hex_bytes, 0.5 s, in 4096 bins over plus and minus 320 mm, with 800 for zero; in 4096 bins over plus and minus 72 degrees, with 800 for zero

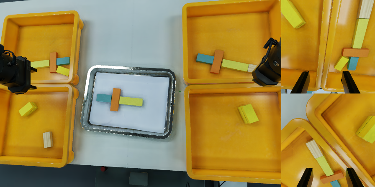R 284 613 163, -1 100 0, -64 0 -77, 52. L -487 598 168, 0 100 1, -11 -1 99, 53. Camera 720, -15 97 17, 99 15 0

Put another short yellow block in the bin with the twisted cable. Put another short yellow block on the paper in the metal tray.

90D9FE82B803809A84000A5363F886801802576000
